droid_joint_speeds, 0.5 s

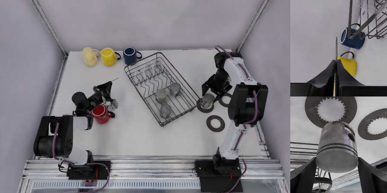R joints -3 114 95 -77 0 45, 330 -295 105, -9 1 -100, -73 -68 6, 59. L joints 1 87 21 65 47 68, 376 207 177, 69 -72 0, -27 -26 -93, 2. Camera -156 7 954, 51 3 -86, 0 -100 -3

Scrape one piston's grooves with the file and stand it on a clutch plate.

[0.00, 0.01, -0.16, 0.16, 0.01, 0.00, 0.79, 0.00, 0.00, 0.00, 0.00, 0.00, 0.00, 1.00]
